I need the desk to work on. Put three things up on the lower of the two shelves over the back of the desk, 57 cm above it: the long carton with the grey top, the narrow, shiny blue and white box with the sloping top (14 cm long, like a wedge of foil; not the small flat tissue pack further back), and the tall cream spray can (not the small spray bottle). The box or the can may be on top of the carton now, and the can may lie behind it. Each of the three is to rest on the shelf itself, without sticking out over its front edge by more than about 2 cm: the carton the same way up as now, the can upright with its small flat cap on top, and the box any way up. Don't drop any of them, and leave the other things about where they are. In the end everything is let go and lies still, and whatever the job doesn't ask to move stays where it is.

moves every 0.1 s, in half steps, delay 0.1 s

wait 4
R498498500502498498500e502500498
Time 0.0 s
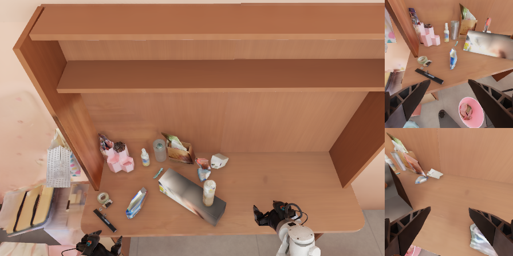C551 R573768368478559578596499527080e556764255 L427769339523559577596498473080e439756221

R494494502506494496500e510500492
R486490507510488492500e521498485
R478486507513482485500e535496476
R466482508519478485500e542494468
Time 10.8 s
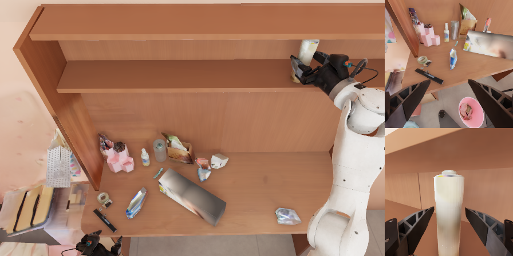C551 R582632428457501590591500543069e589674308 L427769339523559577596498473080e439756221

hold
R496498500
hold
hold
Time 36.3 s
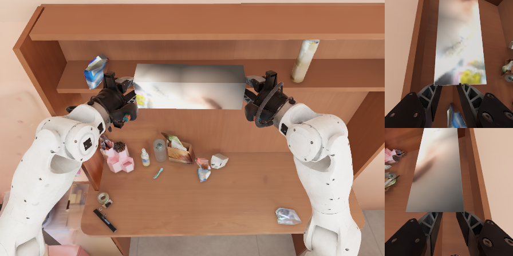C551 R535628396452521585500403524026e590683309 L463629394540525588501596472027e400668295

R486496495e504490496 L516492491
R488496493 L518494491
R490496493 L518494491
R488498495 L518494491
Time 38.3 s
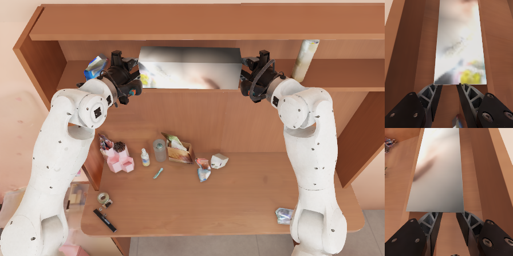C551 R535632420452522585500403525026e580678314 L463632419540525588500596472027e412666305

R485508513 L515512515
R484510503 L514512503
R486514501 L516512497
R486506497 L516504493
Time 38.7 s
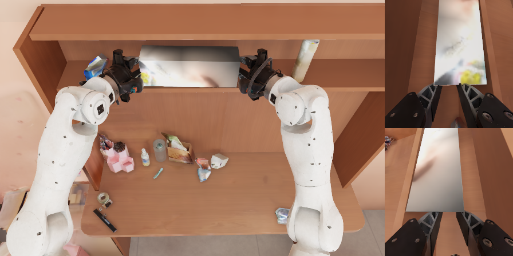C551 R535634422452521585500403524026e579678315 L463634421540525588501596473027e414666306

R486504497 L516502493
R486502497 L516502493
R488502497 L516502493
R486502497 L516502495
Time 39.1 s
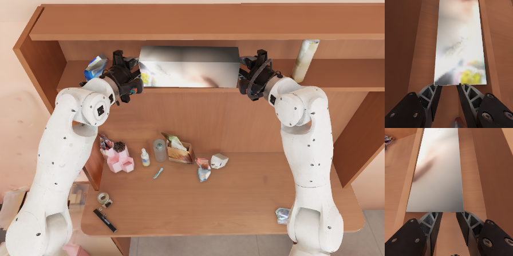C551 R535634422452521585500403524026e579678315 L463634421540525588500596473027e413667306

R486502497 L516502495
R486502497 L516502495
R486502497 L516500495
R486502497 L516500495
R486502497 L516500495
R488502497 L518500493
R488502497 L516500495
R488502497 L516500495
R502500498 L502500494
R518498497 L486498493
R527496485 L475496481
R535494472 L467494472
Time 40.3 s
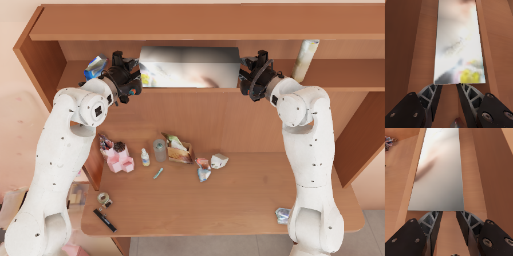C551 R537634421450521584499403524026e581679314 L462635419542525587499596472027e411667304

R529494444 L471490443
R522498425 L482490421
R519496409 L489488404
R521498407 L491488400
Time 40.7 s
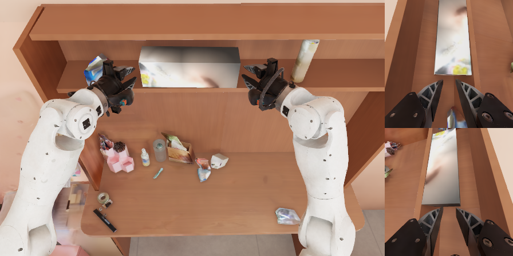C551 R540633407450521584499403524026e588683310 L459634406541526587500596472027e403670298

R518500429 L490488420
R514502451 L491490444
R509504478 L493492474
R506502492 L494492490
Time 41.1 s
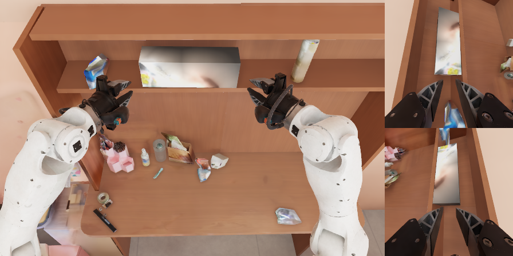C551 R542632396450521584499403523026e594686307 L458633394542525587499596472027e397671293

R504502500 L494494496
L494494498
L492494498
L492494498
L494496498
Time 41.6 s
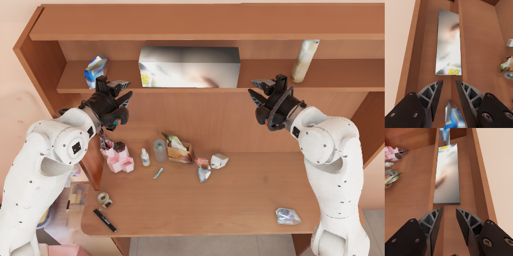C551 R542632396450521584499403524026e595686306 L458633394542525587499596472027e396671292

L496498498
hold
hold
hold
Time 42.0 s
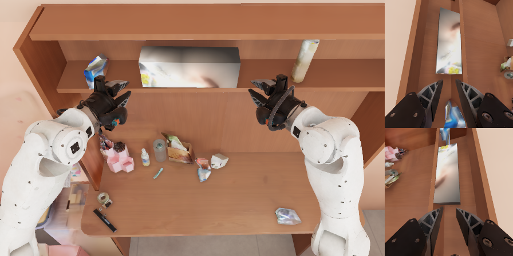C551 R542632396451521584499403524026e595686306 L457633394541525588500596473027e396671292

hold
hold
hold
hold
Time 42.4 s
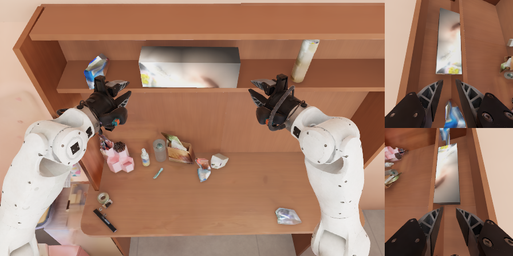C551 R542632396451521584499403524026e595686306 L457633394541525588500596473027e396671292

hold
hold
hold
hold
